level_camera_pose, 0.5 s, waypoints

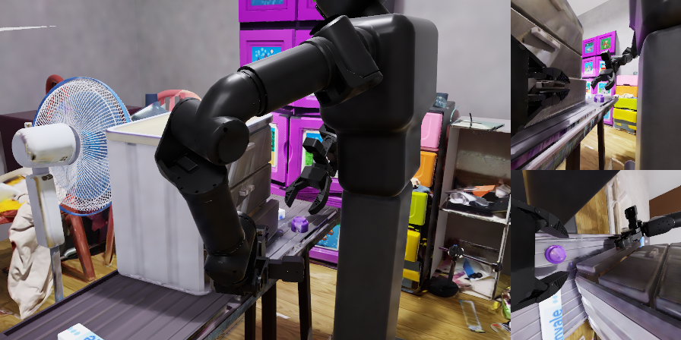R 127 475 1159, -49 67 -55, -75 0 66, 77. L 19 460 975, 22 1 98, 1 100 -1, 12. Camera 540, 0 29 96, 100 0 0
R532619540451567445425500566077 L505615494522501598501600499012

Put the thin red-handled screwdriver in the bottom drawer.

R532619540451567445425500566078 L497615497521501598500600500000
